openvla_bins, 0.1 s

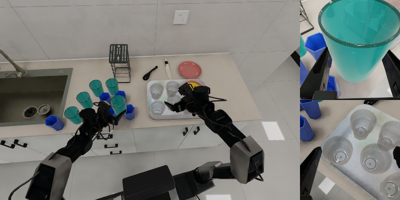R 120 -13 778, -57 -33 75, 77 -53 35, 100. L -157 37 788, 58 -52 63, 80 53 -30, 68. Camera 869, 2 -52 -85

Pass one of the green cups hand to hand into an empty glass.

120 126 123 129 123 121 241 139 125 129 128 131 135 66
